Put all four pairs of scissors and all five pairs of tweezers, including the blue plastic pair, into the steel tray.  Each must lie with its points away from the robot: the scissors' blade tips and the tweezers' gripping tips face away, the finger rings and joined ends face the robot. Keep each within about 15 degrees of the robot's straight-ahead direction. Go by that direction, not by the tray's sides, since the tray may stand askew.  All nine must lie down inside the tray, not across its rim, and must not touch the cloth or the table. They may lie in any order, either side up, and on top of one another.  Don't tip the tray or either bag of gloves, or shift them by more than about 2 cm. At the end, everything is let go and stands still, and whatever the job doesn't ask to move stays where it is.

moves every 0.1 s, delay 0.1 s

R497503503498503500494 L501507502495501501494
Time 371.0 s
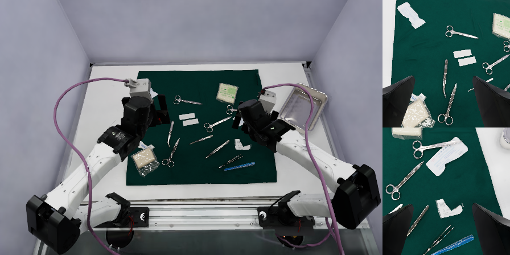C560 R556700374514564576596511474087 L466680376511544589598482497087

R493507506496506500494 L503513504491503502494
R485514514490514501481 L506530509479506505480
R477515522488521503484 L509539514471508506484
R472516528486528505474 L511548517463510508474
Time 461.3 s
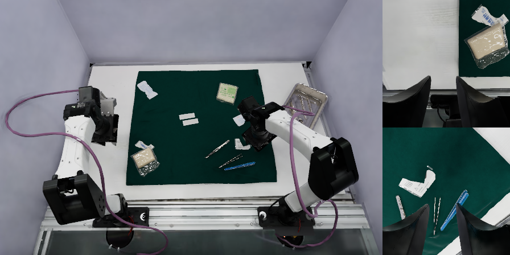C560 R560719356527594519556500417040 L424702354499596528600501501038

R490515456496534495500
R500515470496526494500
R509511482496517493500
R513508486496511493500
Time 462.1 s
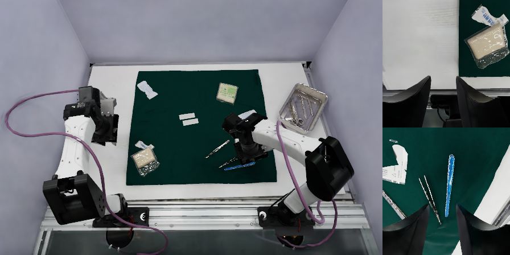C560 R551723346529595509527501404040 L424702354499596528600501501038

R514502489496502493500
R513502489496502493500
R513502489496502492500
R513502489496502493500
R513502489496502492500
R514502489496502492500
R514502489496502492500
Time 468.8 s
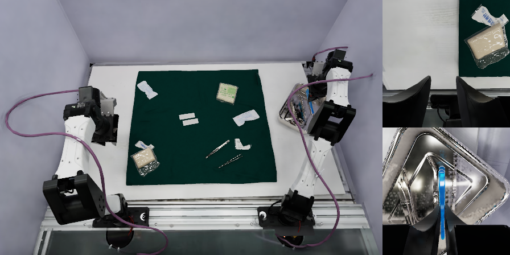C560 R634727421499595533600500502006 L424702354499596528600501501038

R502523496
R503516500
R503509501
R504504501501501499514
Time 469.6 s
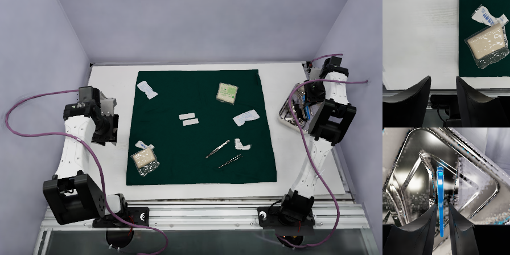C560 R635734420499595532600501502018 L424702354499596528600501501038

R500505497
R500497496
R500490496
R499470495
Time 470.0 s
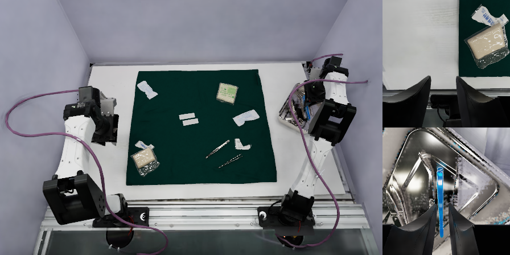C560 R635734420499595532600501502018 L424702354499596528600501501038

R498450493
R488442487499504500500
R477448476497508501500
R454469455493515503510
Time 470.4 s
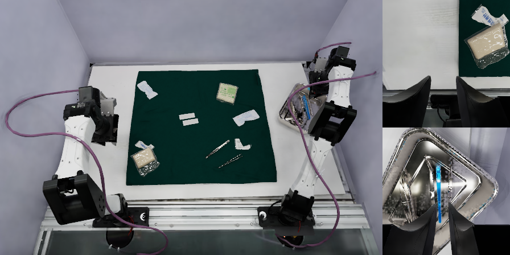C560 R635721420500594535600500500018 L424702354499596528600501501038

R439468447496521502510
R428467447502525499514
R430465458509528495508
R435474463511530494512
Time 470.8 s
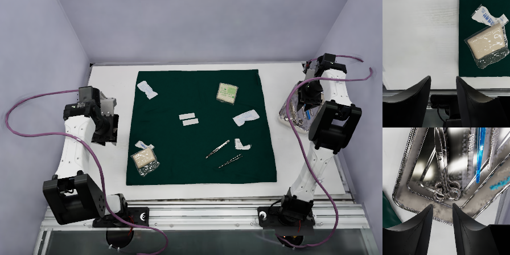C560 R615718402500597524599503488031 L424702354499596528600501501038

R439485462509533494508
R440496459507534495510
R439500456506535495505
R440504455507536495500
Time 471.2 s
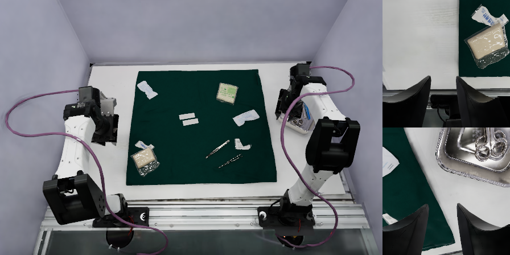C560 R592715387509596528594500467043 L424702354499596528600501501038

R441506454507536495500
R443506454507537495500
R443504453506538495500
R444503450505539494500
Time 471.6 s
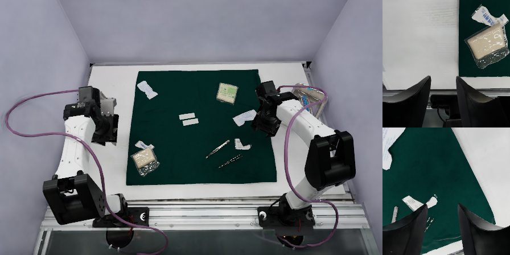C560 R569718372518595527584500446045 L424702354499596528600501501038

R446503445504539494500
R456507447503537493500
R465513452502535492500
R484515469501529491500
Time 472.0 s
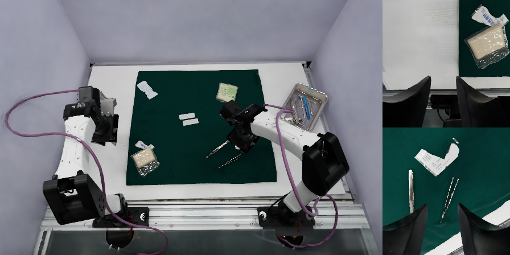C560 R546720356523594525569502427045 L424702354499596528600501501038

R497513483502523491500
R507503496504516492500
R510498500504510493500
R512497500503506492500
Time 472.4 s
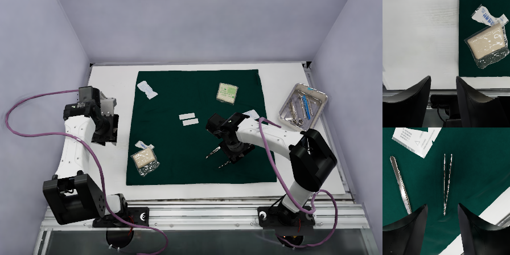C560 R540725350529594519554501416045 L424702354499596528600501501038

R512497499502503492500
R512497499501502492500
R512497499501501492500
R512497498501501492500
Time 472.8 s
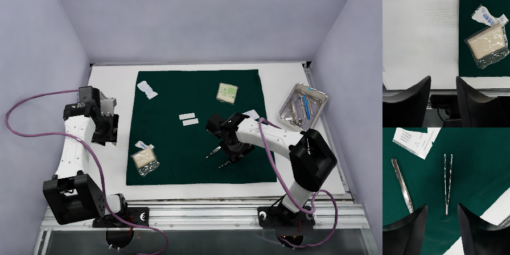C560 R540724350529594519551502414045 L424702354499596528600501501038

R512497499501501492500
R512497498501501492500
R512497498501501492500
R512497498501501492500
R512497499501501492500
R512497499501501492500
R511497498500501492500
R510497499500501493500
R509497499500501493500
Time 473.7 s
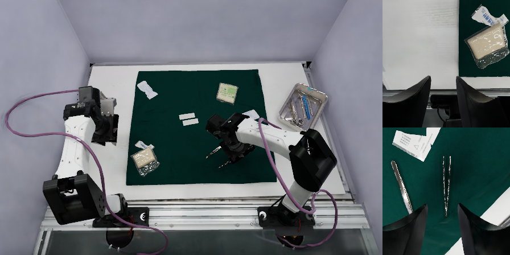C560 R541724350531593520551501414045 L424702354499596528600501501038

R508497499500500494500
R507497500500500494500
R507497500500500495500
R507497500500500495500
R507497500501500495500
R507497500500500495500
R507497500500500495500
R507497500500500495500
R507497500500500495500
R507497500500500495500
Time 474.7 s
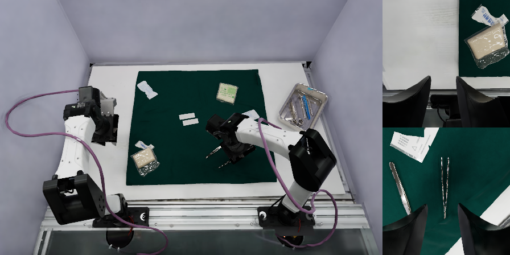C560 R541724350532593519550501414045 L424702354499596528600501501038

R506497500501500495500
R505498500501500496500
R503499500
hold
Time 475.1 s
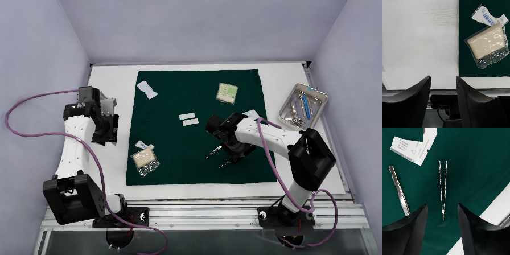C560 R543724350535592520551499414045 L424702354499596528600501501038

hold
hold
hold
R499505500
R497511500500501500500
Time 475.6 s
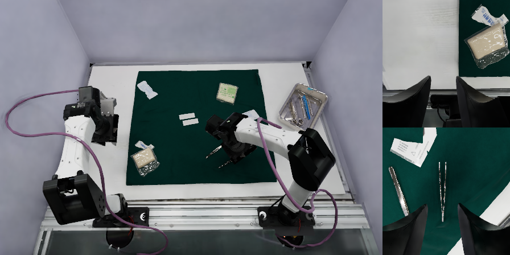C560 R543724350536591520551499414045 L424702354499596528600501501038

R496521501
R494529502500502500500
R496532501
R498532500
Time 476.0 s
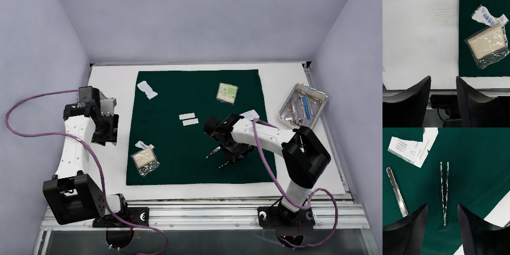C560 R542728350537591519550498413045 L424702354499596528600501501038

R499530499
R499528500
R499525500
R499521500
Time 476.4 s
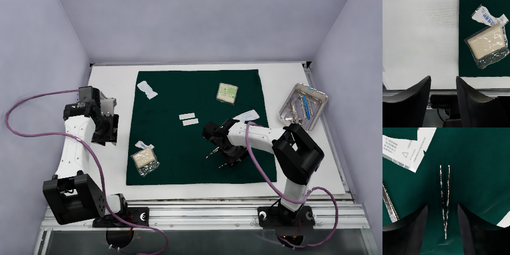C560 R542735350538590519549497413045 L424702354499596528600501501038

R500514499
R501507499
R500507499500500502460
R500507499500501502460
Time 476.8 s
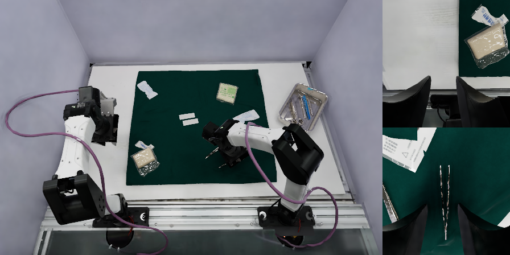C560 R542735350538590520549498413039 L424702354499596528600501501038

R501508497499500502468
R502507496499500501492
R502507496499500501492
R502507496499500501492
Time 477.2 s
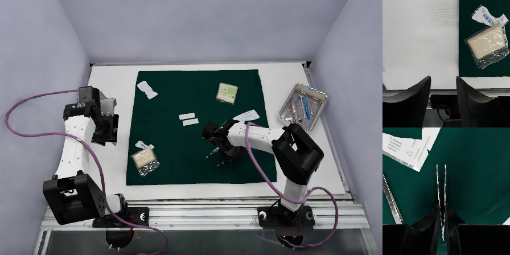C560 R541735351537590520549499413008 L424702354499596528600501501038

R503500496
R503492496
R505474498
R507457500499498501492
R520446513499493501492
R532441525500488502492
R553453537499481501492
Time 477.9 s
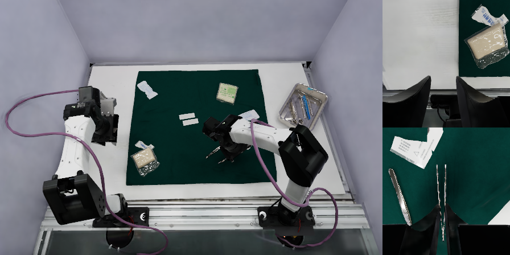C560 R544725354535591521551500414008 L424702354499596528600501501038

R565466544498475499492
R567477549499469498492
R564483555500465499492
R560483557501462501492
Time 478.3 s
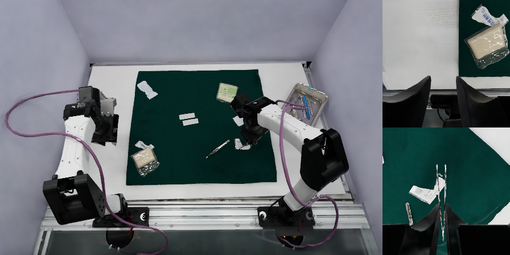C560 R563718366534591522561496421008 L424702354499596528600501501038

R556479560502461503492
R555478565504460504492
R554482569505460503492
R555492568504459503492
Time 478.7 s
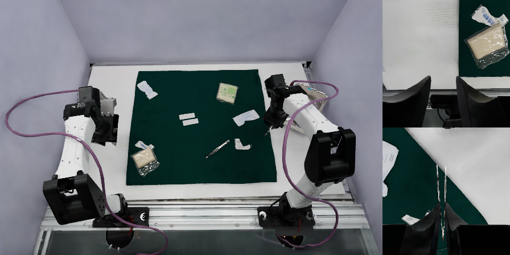C560 R585714381527592527579495439008 L424702354499596528600501501038

R556496567503460503492
R557497568505460503492
R558497568506460503492
R554501562506462502492
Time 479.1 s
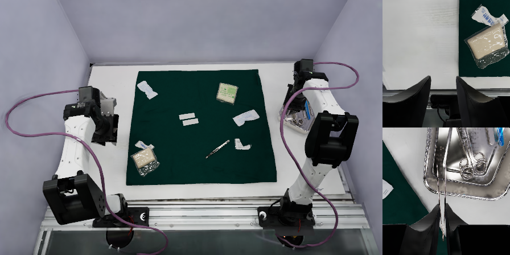C560 R605715399515594531593496464008 L424702354499596528600501501038

R551506557505464502492
R534515541504470502492
R521521528504476503492
R506519514504483503492
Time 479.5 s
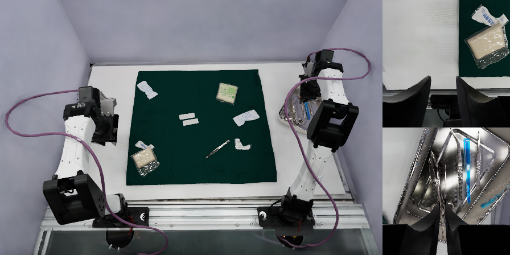C560 R622721414507594534599497489008 L424702354499596528600501501038

R500511513506488503492
R499502514507492502492
R500500513507494502492
R500499511506496502492
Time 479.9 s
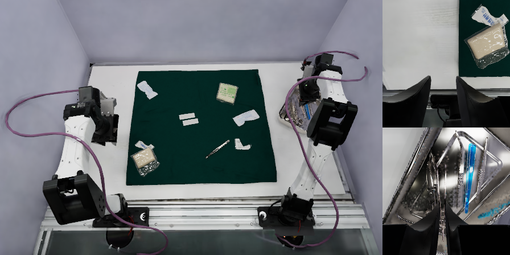C560 R623725415503594533600498498008 L424702354499596528600501501038

R500499511506496503492
R500499511506496503492
R500499511506496503492
R500499510506497502492
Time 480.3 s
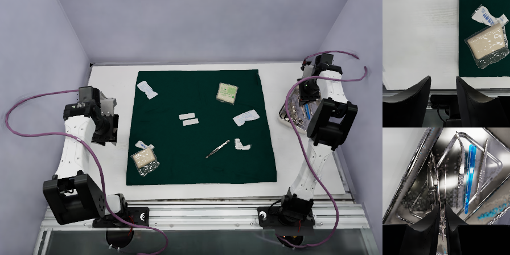C560 R623725415502594534600498499008 L424702354499596528600501501038

R500499510506497502492
R500499510506497502492
R500499510506497502492
R500499510506497502492
R500499509506497502492
R500498509506497502492
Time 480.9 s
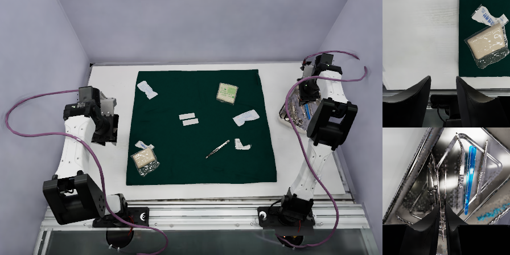C560 R623725415502594534600498499008 L424702354499596528600501501038

R500498509506497502492
R500497510506497502492
R500497510506497502492
R500502512507496503492
R500507514508496503492
R500514515509495504492
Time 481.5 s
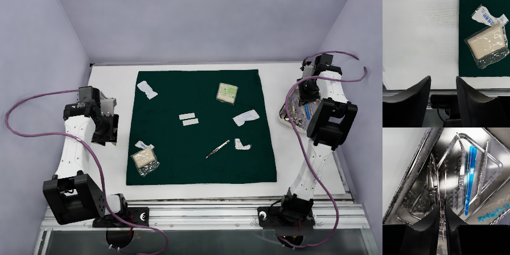C560 R623726416502594535600498499008 L424702354499596528600501501038

R501519516509495504492
R501516515509495504492
R502512515509496503492
R502506514508496502514
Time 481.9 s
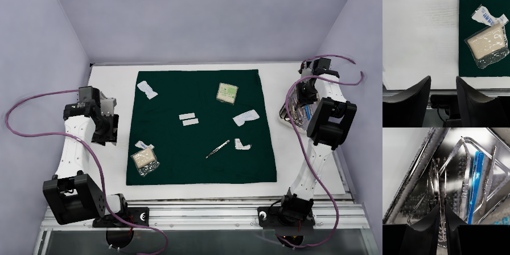C560 R623732416500593536600500500008 L424702354499596528600501501038

R502501513508497502513
R502499513507497502512
R501499511506497502500
R501500510506497503500
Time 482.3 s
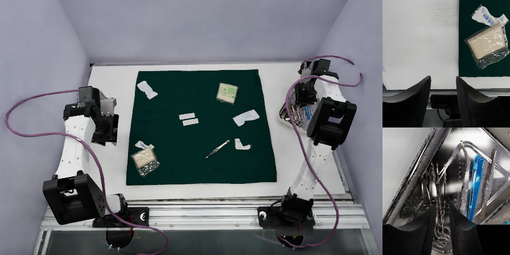C560 R623732417500593537600500501020 L424702354499596528600501501038

R501500510506497503500
R501492510506497503500
R501485510506497502500
R500467509506496502500
R499449508506495502500
R486440502506487502500
R472441492505479503500
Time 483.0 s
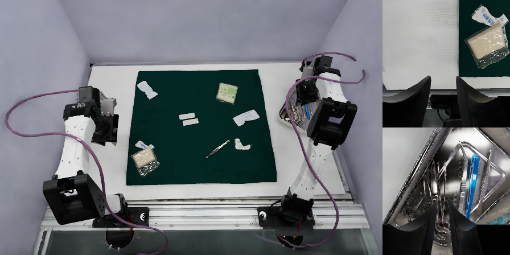C560 R623725418500592538600499502020 L424702354499596528600501501038

R448454474503465503510
R430456466505455503510
R416464462507447504513
R413471463508443505507
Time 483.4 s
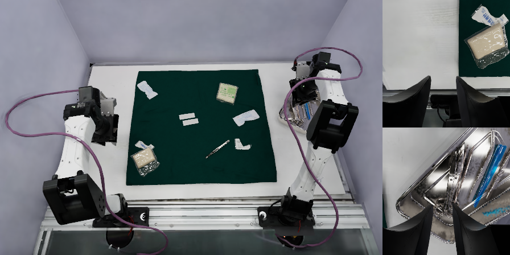C560 R611719409489594532596502527030 L424702354499596528600501501038

R417485465508443505511
R421497463507444505507
R421503461506444505508
R420501462507444506500
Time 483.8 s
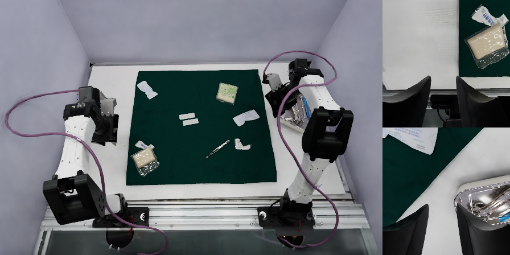C560 R587718396473594519570505572042 L424702354499596528600501501038

R419495464508444507500
R419491462508445508500
R419489460507445508500
R420489457505446509500
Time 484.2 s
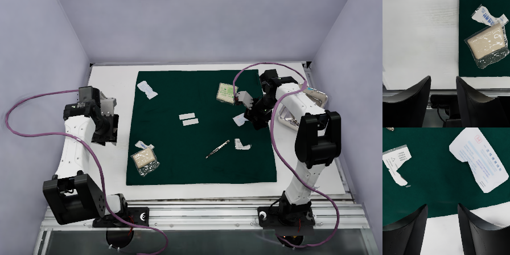C560 R561721382466594501516505599044 L424702354499596528600501501038

R421492455503446508500
R422495453501447508500
R430501456500452508500
R437506461499457508500
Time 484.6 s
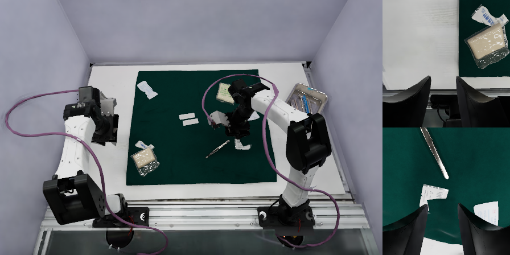C560 R541721370469594486470504595044 L424702354499596528600501501038

R455509476499470508500
R469509487499480508500
R482502496499490508500
R486498499499494508500
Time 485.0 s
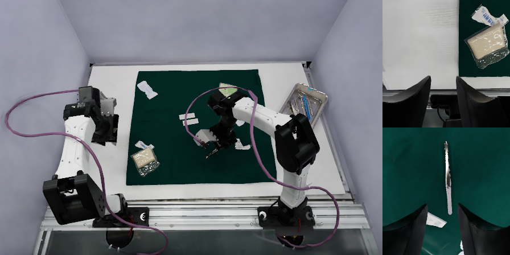C560 R529725362475594476443505582044 L424702354499596528600501501038

R487497500499496508500
R488497500499497508500
R488497500499498508500
R488497500499498508500
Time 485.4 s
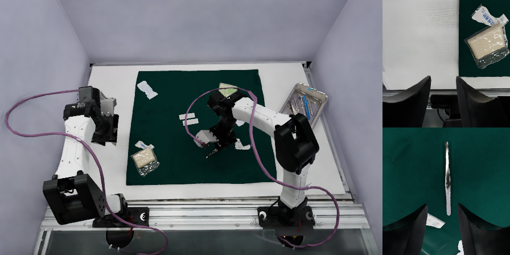C560 R529725362475594476441505580044 L424702354499596528600501501038

R488496500499498508500
R488497499499498508500
R488496499499498508500
R488497499499498508500
R488497499498498507500
R488496499498498507500
R488496499498498507500
R489496499498498508500
R488496499499498508500
R488496499499498508500
R486501499498497509500
R485507501498497510500
R483517501498496511500
R481525500498496512500
R484528498497497511500
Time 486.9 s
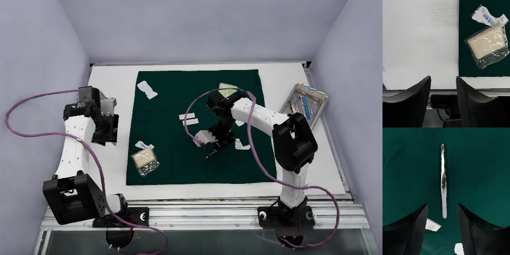C560 R528727363473593476439503580044 L424702354499596528600501501038

R485527498498497510500
R486523500498498510500
R487522500499498509500
R488519499498498509500
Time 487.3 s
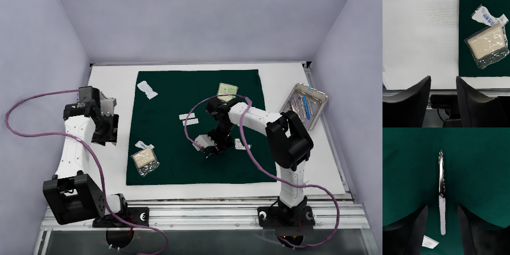C560 R527735363472593475439503579044 L424702354499596528600501501038

R489520497498498508500
R489513497498498508500
R489507498498498508500
R489507498498498508460
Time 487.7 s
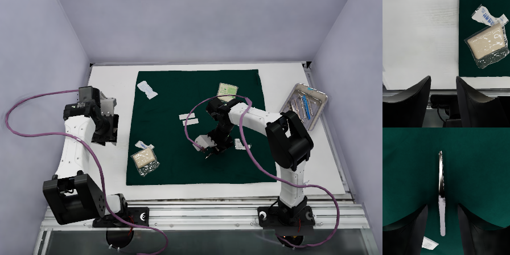C560 R527735363472593475438503579044 L424702354499596528600501501038

R489507498498498508460
R491507495497498507468
R495507491495498505492
R495507491495498505492
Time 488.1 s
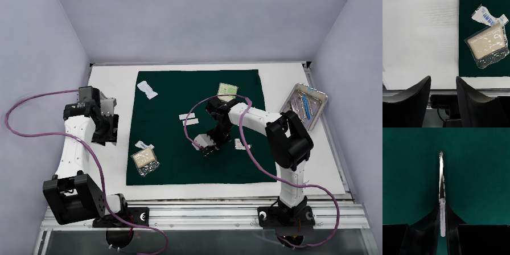C560 R525736365470593478438499579008 L424702354499596528600501501038

R495507491495498505493
R495499491495498505493
R494492491495498505493
R497475493495500505493
R500457494495502505493
R514446506497512506493
R528439517499522507493
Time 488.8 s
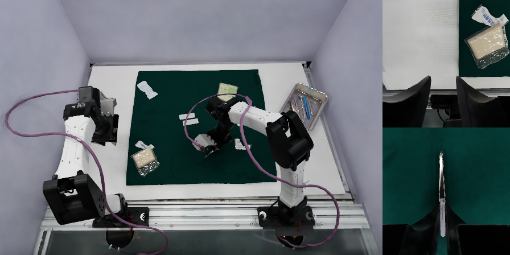C560 R526732363471592474439503579008 L424702354499596528600501501038

R549445527500535506493
R560452533501543506493
R564465537501548505493
R566476537501549505493
